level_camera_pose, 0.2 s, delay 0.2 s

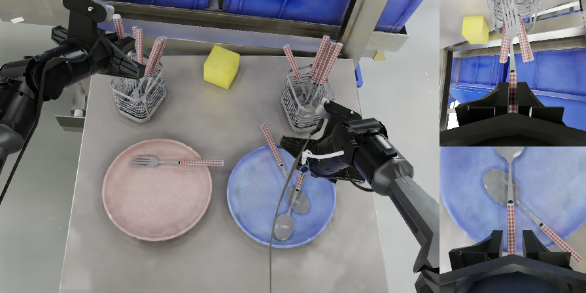R 196 800 352, -12 97 22, -92 -19 35, 24. L -145 632 508, 39 54 74, -89 0 47, 9. Camera 860, 3 90 44, 100 -3 0
R549700338488597522408481535024 L464658377539554574411500547009

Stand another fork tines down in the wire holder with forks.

R548705340487596524408479534023 L464675376539555574412500547000
